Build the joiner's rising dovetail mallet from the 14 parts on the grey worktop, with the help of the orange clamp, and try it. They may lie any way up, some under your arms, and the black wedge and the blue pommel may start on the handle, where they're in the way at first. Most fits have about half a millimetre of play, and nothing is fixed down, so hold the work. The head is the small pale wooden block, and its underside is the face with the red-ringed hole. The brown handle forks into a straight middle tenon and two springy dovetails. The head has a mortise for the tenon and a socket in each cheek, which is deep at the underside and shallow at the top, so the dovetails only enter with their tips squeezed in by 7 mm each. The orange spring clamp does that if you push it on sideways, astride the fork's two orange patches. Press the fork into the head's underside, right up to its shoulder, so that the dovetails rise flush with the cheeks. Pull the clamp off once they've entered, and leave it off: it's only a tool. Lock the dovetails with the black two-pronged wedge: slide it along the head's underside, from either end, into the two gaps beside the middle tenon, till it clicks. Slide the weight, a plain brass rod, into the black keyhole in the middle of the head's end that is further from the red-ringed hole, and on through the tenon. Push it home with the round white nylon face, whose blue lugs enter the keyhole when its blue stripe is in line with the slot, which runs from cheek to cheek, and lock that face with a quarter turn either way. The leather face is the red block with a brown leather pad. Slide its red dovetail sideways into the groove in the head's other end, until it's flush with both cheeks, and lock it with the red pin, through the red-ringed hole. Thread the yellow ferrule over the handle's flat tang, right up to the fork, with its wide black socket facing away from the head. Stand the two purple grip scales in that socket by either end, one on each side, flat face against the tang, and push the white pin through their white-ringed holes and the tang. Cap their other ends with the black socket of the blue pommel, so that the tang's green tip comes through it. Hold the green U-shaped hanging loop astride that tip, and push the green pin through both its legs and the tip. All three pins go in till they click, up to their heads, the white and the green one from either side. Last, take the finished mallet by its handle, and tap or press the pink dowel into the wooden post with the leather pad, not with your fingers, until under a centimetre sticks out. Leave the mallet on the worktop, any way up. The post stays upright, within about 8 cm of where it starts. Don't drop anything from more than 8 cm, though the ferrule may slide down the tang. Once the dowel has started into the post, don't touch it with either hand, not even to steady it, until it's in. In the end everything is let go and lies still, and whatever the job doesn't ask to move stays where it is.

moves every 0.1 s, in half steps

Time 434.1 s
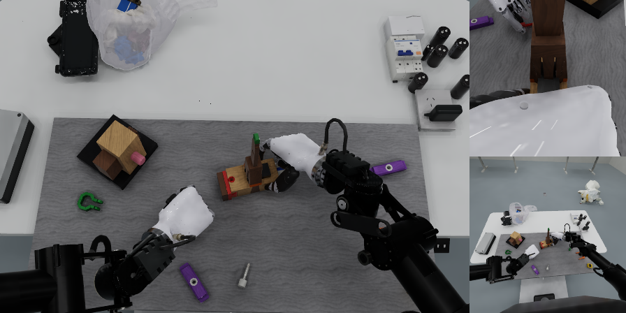C568 R514727331426565482477501597050e577672254 L475733307498600505579498562015e409650263

L500502500500500500483
L502500498500500500491
L500500500500500500491
L500500500500502500491
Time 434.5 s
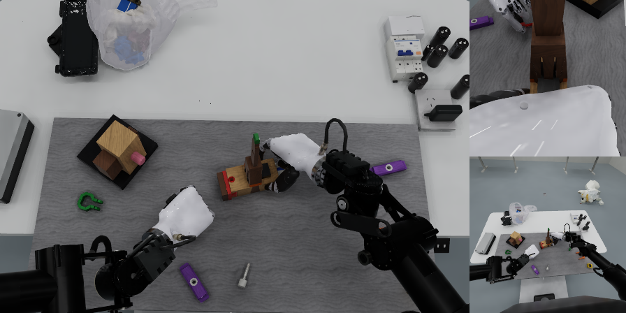C568 R514727331426565482477501597050e577672254 L476733307498600505579498562012e409651263

hold
hold
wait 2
L500470500
L500442500
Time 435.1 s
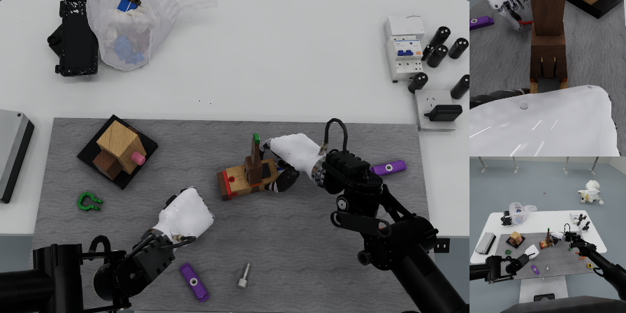C568 R514727331426565482477501597050e577672254 L476730306498600504579499561012e408649263

L507434513497492486491
L510444521492482475491
L512462521489480469491e476508476
L514474517489482469491e481520474
